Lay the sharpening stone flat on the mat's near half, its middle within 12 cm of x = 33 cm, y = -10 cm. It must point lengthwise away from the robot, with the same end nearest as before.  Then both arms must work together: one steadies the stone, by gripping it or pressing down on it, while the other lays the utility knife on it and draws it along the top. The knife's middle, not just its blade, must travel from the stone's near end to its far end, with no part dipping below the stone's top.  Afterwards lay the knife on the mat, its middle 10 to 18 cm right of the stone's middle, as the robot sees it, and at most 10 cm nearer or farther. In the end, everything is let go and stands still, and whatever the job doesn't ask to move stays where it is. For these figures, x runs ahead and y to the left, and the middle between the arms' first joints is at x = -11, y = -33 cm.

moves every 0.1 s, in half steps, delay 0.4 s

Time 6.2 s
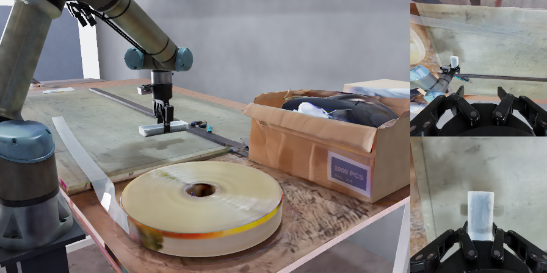C517 R459592575500600500448500585061 L395499597542586528440503580088

R485554511
R492540503
R498520499500500500527
R498512499498500499527
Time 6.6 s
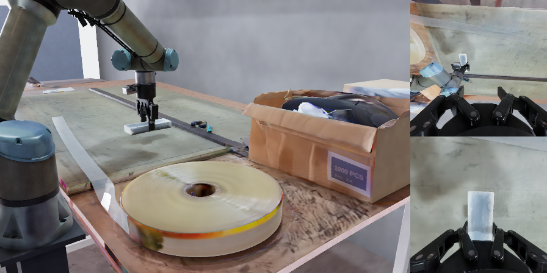C517 R444597588500600500440500580061 L395499597542586528440503580088

R498504499498500499527
R498504499497500501521
R498506499499500502509
R498506499
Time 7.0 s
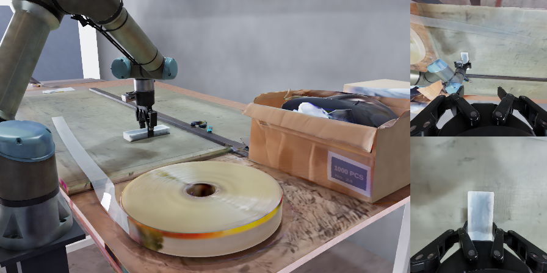C517 R443601588500600500440500580063 L395499597542586528440503580087

R501504498
hold
R501484498
R500466500
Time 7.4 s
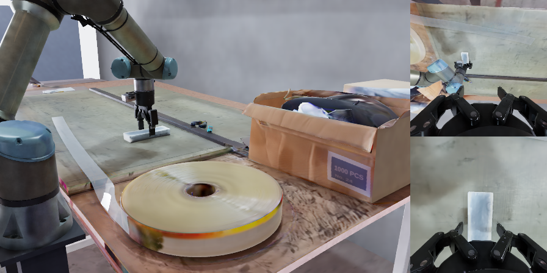C517 R443601589500600500440500580087 L395499597542586528440503580087

R507428503 L506516496
R513404505502496501500 L511530494
R544412513504486501500 L524568483503500499500
R568438518505476504500 L532594478503500497500
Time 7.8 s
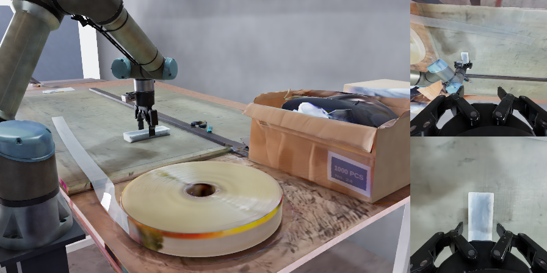C517 R443601588500600499440500580087 L395499597542586528440503580087

R608470526507460505460 L541622471504500495500
R628488530508448507460 L543626472504500495500
R643498534509436510460 L544632470507500494500
R643498534509432510475 L544630470507500494500
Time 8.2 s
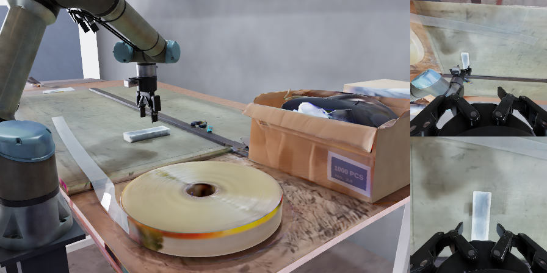C517 R448587589499600500436499577087 L398507595542586529440503580087

R642498533509432510490 L544630468507500494500
R642498533509434510500 L546630468507500494500
R632508531509444510500 L546632470507500494500
R622516528508454507500 L544634470506500496500
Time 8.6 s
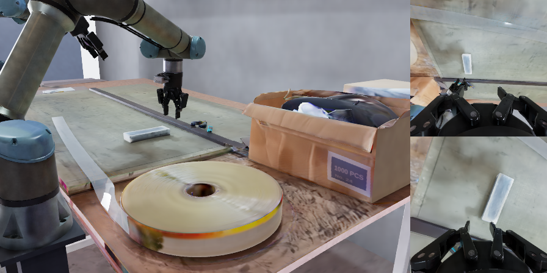C517 R471584595493600504414492551051 L406530590545583532440502580087

R589520519505472504500 L544634470506500496500
R561518513501482503500 L544634468506502496500
R525512507499492502500 L541626471504500495500
R511504504 L539620472503500497500
